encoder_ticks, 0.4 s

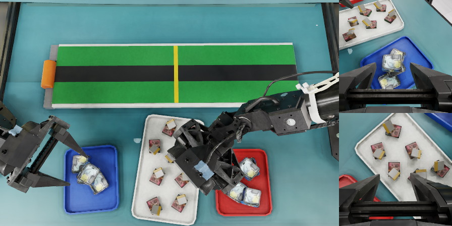R joints 1 12 31 49 28 -81, -81 -42 56, -36 42 -83, 75 66 1, 50. L joints 0 -17 78 50 -31 -28, -77 205 75, -38 -71 -59, -88 47 0, 60. Camera -133 0 685, 28 0 -96, 0 -100 0
2058,2190,2401,2604,2369,1129,50,2049,1850,2933,2621,1697,1725,60

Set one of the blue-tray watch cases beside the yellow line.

2058,2190,2400,2604,2369,1129,50,2061,1950,2929,2548,1623,1836,59
